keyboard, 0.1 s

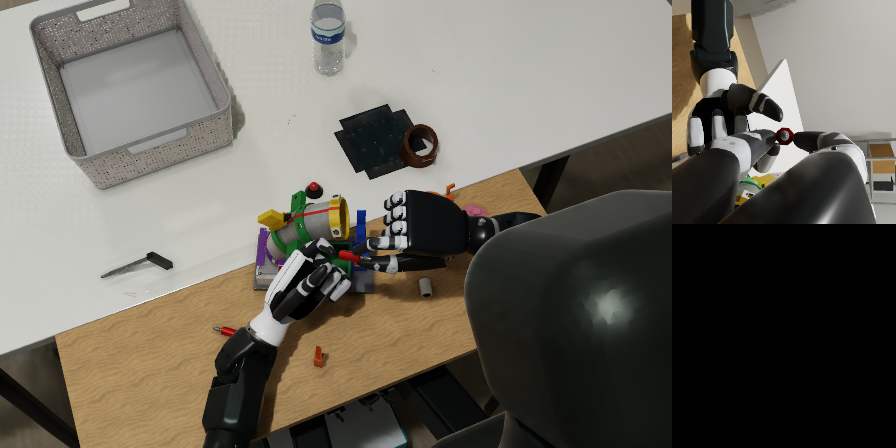R 26 864 419, -93 25 -25, -29 -95 14, 12, tips -22 59 215, -15 88 209, -21 60 145, -42 70 137, -64 81 133. L -10 882 424, 38 -93 2, 34 16 93, 20, tips 24 97 184, 18 139 182, 26 99 132, 45 106 120, 66 117 112. Camera 1107, 0 88 48, 100 0 0

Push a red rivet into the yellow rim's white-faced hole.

R> x12 L> d2 f1 l1 z9
